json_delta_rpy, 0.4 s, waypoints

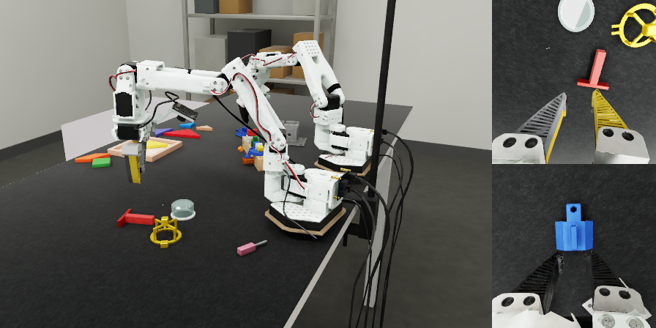R 260 -265 47, 25 -12 -96, -47 -88 -1, 17. L 232 220 79, 3 1 -100, -41 91 0, 19. Camera -224 738 340, 42 -84 -35, -89 -45 0

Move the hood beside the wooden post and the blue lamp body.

{"right": {"position": {"x": 0.4, "y": -2.1, "z": -0.2}, "grip": 0.14}, "left": {"position": {"x": 0.9, "y": 0.3, "z": 0.4}, "rotation": {"roll": 0.3, "pitch": -0.7, "yaw": -0.1}}}
